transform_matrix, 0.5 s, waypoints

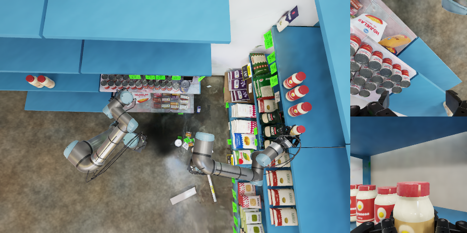R 401 -721 534, 85 -53 0, -53 -85 0, 52. L 268 493 325, 16 53 -83, -91 41 9, 87. Camera -18 -3 1656, 21 2 -98, 33 -94 5
right matrix: -0.001 -0.534 0.845 0.401 0.006 -0.845 -0.534 -0.721 1.000 0.005 0.004 0.534; gripper: 0.052
left matrix: -0.394 -0.906 0.155 0.268 -0.741 0.413 0.529 0.493 -0.543 0.094 -0.835 0.325; gripper: 0.087

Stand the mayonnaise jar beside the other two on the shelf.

right matrix: -0.002 -0.535 0.845 0.401 0.007 -0.845 -0.535 -0.721 1.000 0.005 0.005 0.534; gripper: 0.011
left matrix: -0.323 -0.906 0.273 0.275 -0.692 0.423 0.585 0.479 -0.646 0.000 -0.764 0.335; gripper: 0.088
